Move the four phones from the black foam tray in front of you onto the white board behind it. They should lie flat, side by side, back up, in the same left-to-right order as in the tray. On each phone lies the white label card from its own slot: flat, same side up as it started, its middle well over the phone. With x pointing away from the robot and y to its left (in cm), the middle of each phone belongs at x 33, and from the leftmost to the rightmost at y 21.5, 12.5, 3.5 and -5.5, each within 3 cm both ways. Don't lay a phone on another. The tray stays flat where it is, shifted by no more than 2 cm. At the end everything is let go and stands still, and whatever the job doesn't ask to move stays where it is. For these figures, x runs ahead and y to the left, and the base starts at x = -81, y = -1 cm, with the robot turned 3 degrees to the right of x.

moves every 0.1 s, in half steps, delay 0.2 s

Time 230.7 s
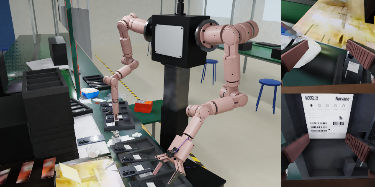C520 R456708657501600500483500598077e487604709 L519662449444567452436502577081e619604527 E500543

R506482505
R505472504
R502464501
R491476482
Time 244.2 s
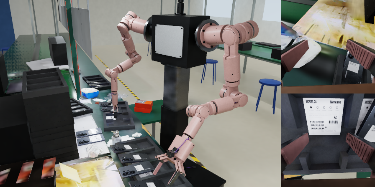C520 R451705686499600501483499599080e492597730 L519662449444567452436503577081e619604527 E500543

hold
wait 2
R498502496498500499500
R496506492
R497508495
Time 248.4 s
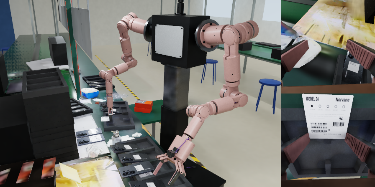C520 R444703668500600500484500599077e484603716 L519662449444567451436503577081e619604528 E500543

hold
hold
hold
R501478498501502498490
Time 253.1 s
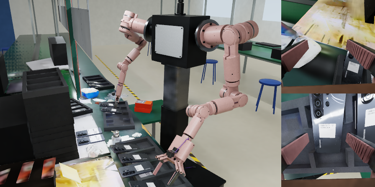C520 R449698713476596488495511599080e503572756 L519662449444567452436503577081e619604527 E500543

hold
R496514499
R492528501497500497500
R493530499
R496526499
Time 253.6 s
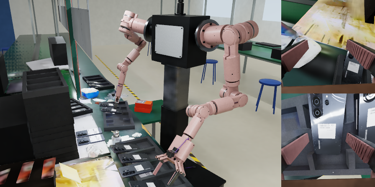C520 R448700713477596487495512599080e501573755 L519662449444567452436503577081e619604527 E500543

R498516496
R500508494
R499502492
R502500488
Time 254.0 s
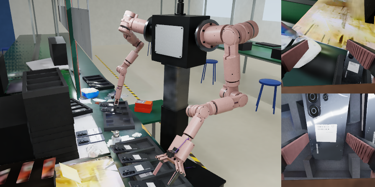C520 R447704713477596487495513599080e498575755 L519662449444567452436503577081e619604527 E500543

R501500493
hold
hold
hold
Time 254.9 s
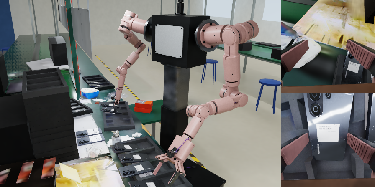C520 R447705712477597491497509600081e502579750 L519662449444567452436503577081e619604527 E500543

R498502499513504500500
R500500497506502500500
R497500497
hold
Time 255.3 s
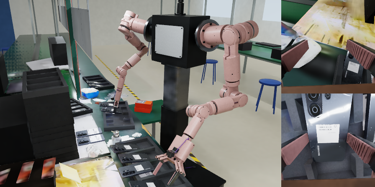C520 R447705711476597498498502600081e506582744 L519662449444567452436503577081e619604527 E500543

hold
hold
R500500500500500500484
R500500500500500500484
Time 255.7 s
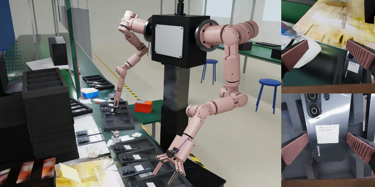C520 R447705711476597498498502600081e506583744 L519662449444567452436503577081e619604527 E500543

R502500501500500500487
R500500500500500500487
R499496504500494500487
R498490509500486500490
R499470507503492500490
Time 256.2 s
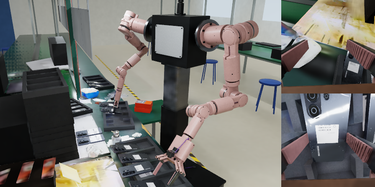C520 R446705711476597497497502600079e506582745 L519662449444567452436503577081e619604527 E500543

R499454504
R493436486
R487422476500498500490
R467458440501492496490
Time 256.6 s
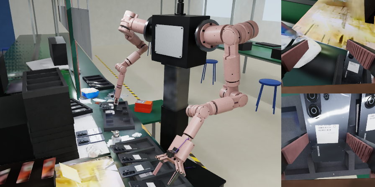C520 R446695710477597497493501600079e504581747 L519662449444567452436503577081e619604527 E500543

R445494407504486493490
R432502385501486493490
R432504382500486494490
R437506389502486494490
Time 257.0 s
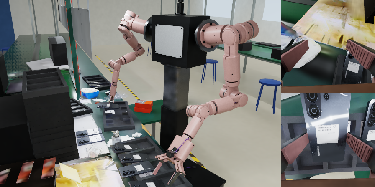C520 R436690694482598498486500599079e494589741 L519662449444567452436503577081e619604527 E500543

R435506382501488493490
R432504382501488493490
R435504385502486494490
R440506394502488494490
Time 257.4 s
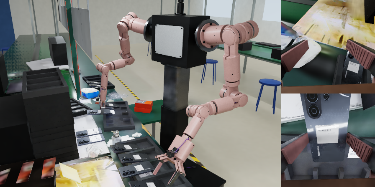C520 R423692670488599498476499597079e474600722 L519662449444567452436503577081e619604527 E500543

R443504394501488493490
R458510423502490494490
R468518445501494496490
R483532470
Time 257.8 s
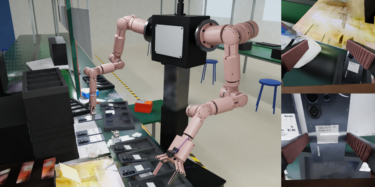C520 R411693650493600499468498595079e459603702 L520662449444567451436503577081e619604527 E500543

R495544488
R498540493
R500536497
R502520501
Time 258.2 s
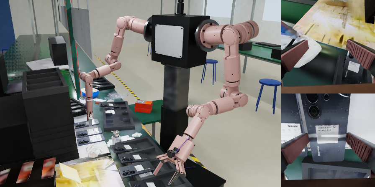C520 R409702646494600500466498594079e455602694 L520662449444567451436502577081e619604528 E500543

R503506503
hold
hold
R500498500500500500514
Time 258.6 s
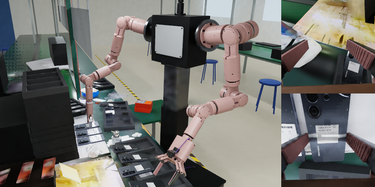C520 R409704646494600500466499594079e455602693 L520662449444567451436502577081e619604528 E500543

hold
R500478500
R500456500
R510446522
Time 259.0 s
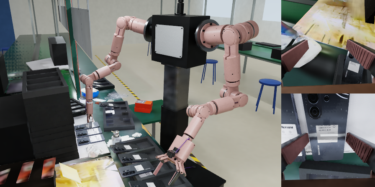C520 R410702645494600499466499594080e455602694 L520662449444567451436503577081e619604528 E500543

R524442546500504500500
R539468583501506498500
R553498605501506498500
R558504617501508498500
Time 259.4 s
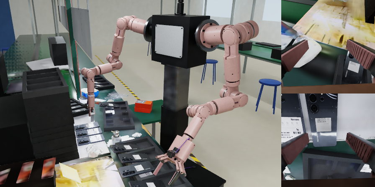C520 R414692654495600499468499595080e460602706 L520662449444567451436503577081e619604528 E500543

R558502614501508498500
R559502616503508497500
R559504616503508497500
R559502616503508497500
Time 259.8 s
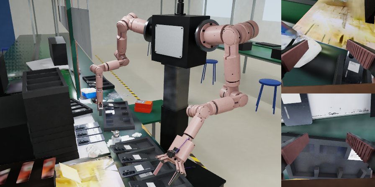C520 R427693678497600500473499596080e472599726 L520662449444567451436503577081e619604528 E500543

R560502614501508496500
R557502612501508496500
R559502613503508497500
R545512586501506498500
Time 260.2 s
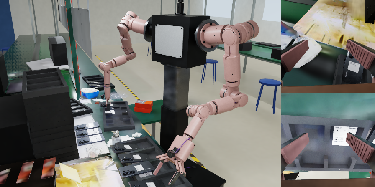C520 R439693702499600500480500598080e484590743 L520662449444567451436503577081e619604528 E500543

R535522558501504498500
R522538529
R512552505
R505548494
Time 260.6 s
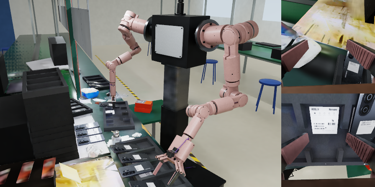C520 R446698716499600501483499599080e492584749 L519662449444567452436503577081e619604527 E500543

R502540491
R501520496
R500504497
hold
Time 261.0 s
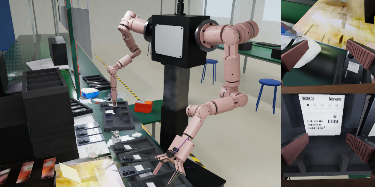C520 R447706715499600501483499599080e492587746 L519662449444567452436503577081e619604527 E500543

hold
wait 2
R498502493500502497500
R496506486
R495508488
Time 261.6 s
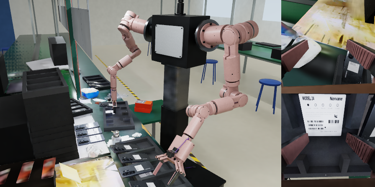C520 R447706714500600501483499599080e491588745 L519662449444567452436503577081e619604527 E500543

R499508492
R501508496
R501508498
R500504500
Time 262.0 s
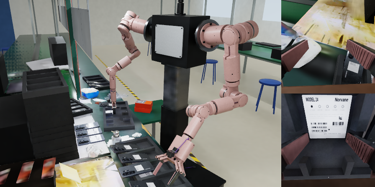C520 R446708712500600501484499599080e490589744 L519662449444567452436503577081e619604527 E500543

hold
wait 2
R500500500500500500495
R500502500500500500495
R500502500500500500495
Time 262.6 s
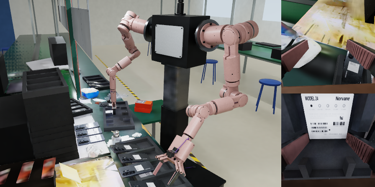C520 R446708712500600501484499599080e490589743 L519662449444567452436503577081e619604527 E500543

R500500500500500500506
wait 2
R502498501
R502496501
hold
R502496501
R504488501
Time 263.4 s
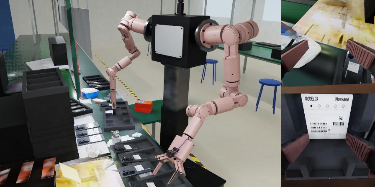C520 R446708712500600500483500599077e490589744 L519662449444567452436503577081e619604527 E500543

R507482501
R504472501
R502464501
R492476485
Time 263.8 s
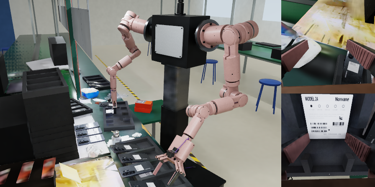C520 R448704712501600500484500599077e491588745 L519662449444567452436503577081e619604527 E500543

R483490470
R473494451
R471494441
R473496446
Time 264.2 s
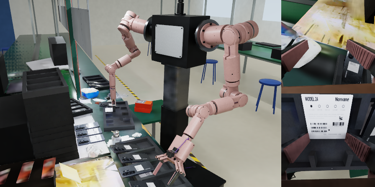C520 R444701707501600501484499599077e489589743 L519662449444567452436503577081e619604527 E500543

R476498454
R486508473
R493516486
R500520497
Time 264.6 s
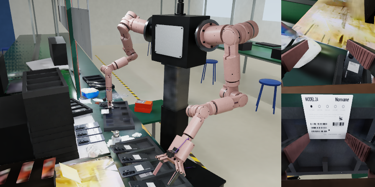C520 R440701698500600501484499599077e484594738 L519662449444567451436503577081e619604527 E500543

R498520499
R500512500
hold
hold
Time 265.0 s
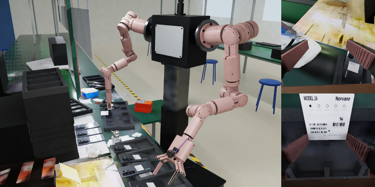C520 R439704697500600501484499599077e484595736 L519662449444567451436503577081e619604527 E500543

hold
R500474497500498500490
R498450496
R479460456500494500495
R463476419500490500495
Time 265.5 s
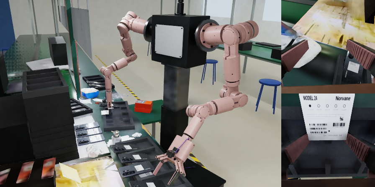C520 R440699696501600500483500598076e481596734 L519662449444567451436503577081e619604527 E500543

R453488395499488502494
R452496389500486500504
R452496389501486498500
R449494387498486499500
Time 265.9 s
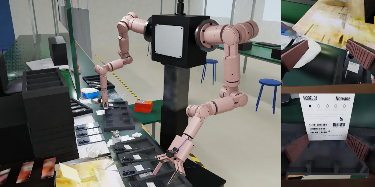C520 R431696677501600502475499597076e472600724 L519662449444567452436503577081e619604527 E500543

R453496395497488500500
R456496397500488500500
R469508425500492500500
R481522455500496500500
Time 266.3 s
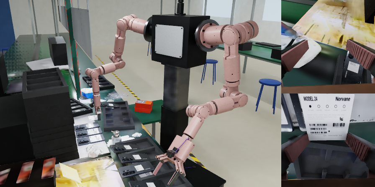C520 R421695655501600502465499594076e460603706 L519662449444567452436503577081e619604527 E500543

R492532478
R498534490
R503520500
hold
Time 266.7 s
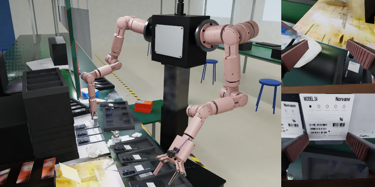C520 R418702648502600502463499593076e456602696 L520662449444567451436503577081e619604528 E500543

hold
hold
hold
R499500502500500500514
R500498500500500500506
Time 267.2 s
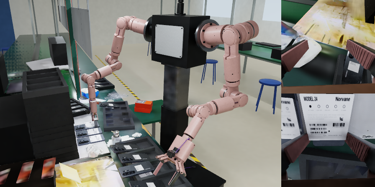C520 R418702648502600502463499593076e456602695 L520662449444567451436503577081e619604528 E500543

R500478500
R499458502
R500454531497502503500
R501454564495502506500
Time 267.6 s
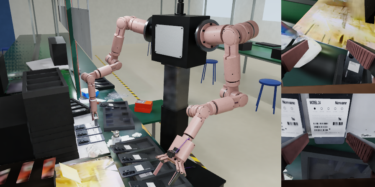C520 R419697648502600502462499593080e457602700 L520662449444567451436503577081e619604528 E500543

R504472600495504509500
R506488620494506510500
R509496626495506509500
R508496627495504509500
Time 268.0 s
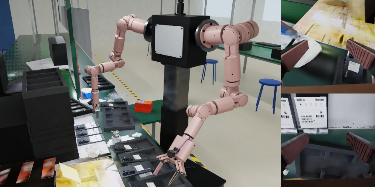C520 R420691666496600497466502594080e463600718 L520662449444567451436503577081e619604528 E500543

R509496628494504510500
R511494630494506510500
R510494627495506509500
R509494628495506509500
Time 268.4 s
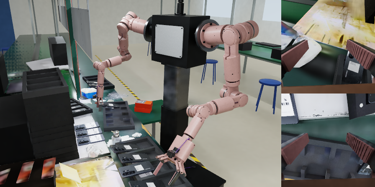C520 R421690692488599491469505595080e476591742 L520662449444567451436503577081e619604528 E500543

R512494628495506509500
R513496627494506508500
R511496620494506508500
R511494611495506509500e545452525
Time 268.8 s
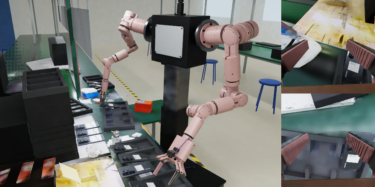C520 R422689717480597485471508595080e488577756 L520662449444567451436503577081e619604528 E500543

R509508586496506507500e537484503
R508524559497506503500
R504530529
R501534508
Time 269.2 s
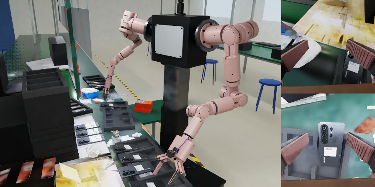C520 R423690737474595483474510596080e494571760 L519662449444567452436503577081e619604527 E500543

R500520500e505524481
R500506497e509514486
hold
hold
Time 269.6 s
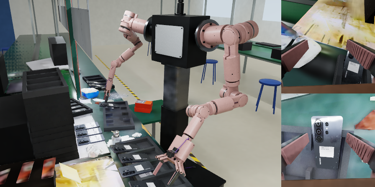C520 R424695738474595483475510596080e494574758 L519662449444567452436503577081e619604527 E500543

hold
R497514497
R491528495499502502500
R491528495
R495524496
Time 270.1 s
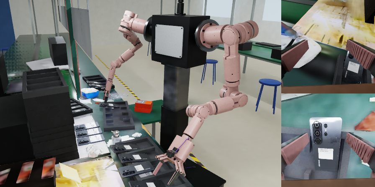C520 R422697738473595483475510596080e494576756 L519662449444567452436503577081e619604527 E500543

R498516496
R500506494
R502502491e507512488
R502502488e510512488
